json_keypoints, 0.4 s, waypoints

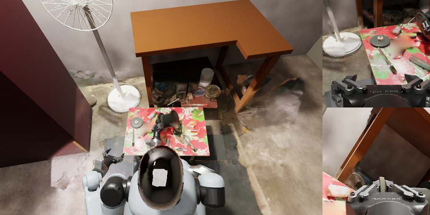R 559 48 124, 100 -7 1, -6 -83 56, 12. L 296 325 121, 78 -22 -59, -27 -96 1, 102. Camera -118 -14 1293, 55 3 -83, 2 -100 -2
{"right": {"points": [439.3, 55.8, 123.0, 559.9, 61.3, 114.8, 558.1, 34.6, 132.6]}, "left": {"points": [202.9, 351.0, 191.9, 279.7, 265.9, 121.5, 312.3, 383.3, 120.5]}}

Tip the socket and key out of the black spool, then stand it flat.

{"right": {"points": [436.4, 19.3, 135.7, 556.8, 20.7, 133.1, 555.5, 1.6, 139.0]}}
